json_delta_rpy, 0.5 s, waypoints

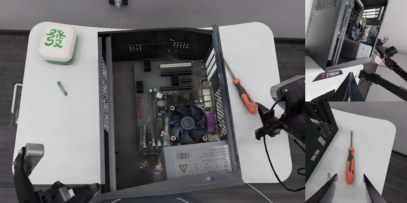R 324 -284 85, 67 30 -68, 40 -92 -1, 44. L 137 98 242, 38 -69 -62, 30 -54 78, 0. Camera 158 5 706, 27 -2 -96, -1 -100 1

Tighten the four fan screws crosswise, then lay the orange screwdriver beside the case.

{"done": true}
